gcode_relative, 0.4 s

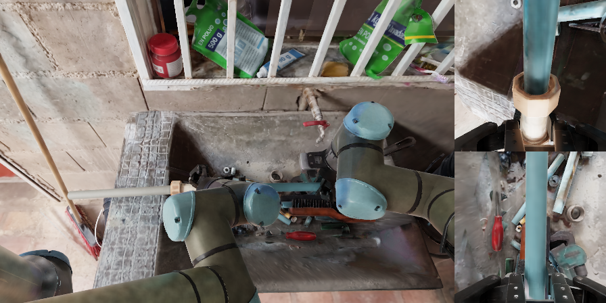R 390 -267 206, 6 -2 -100, 100 0 6, 26. L 390 87 203, 44 50 -75, -86 -1 -51, 32. Camera 78 2 892, 53 -2 -85, -2 -100 2

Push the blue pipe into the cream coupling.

T1 G91 G1 X-0.2 Y2.3 Z-14.0 A0.0 B0.0 C0.0 S0.1
T2 G91 G1 X-1.0 Y0.4 Z-12.0 A0.4 B-0.1 C-0.1 S0.2
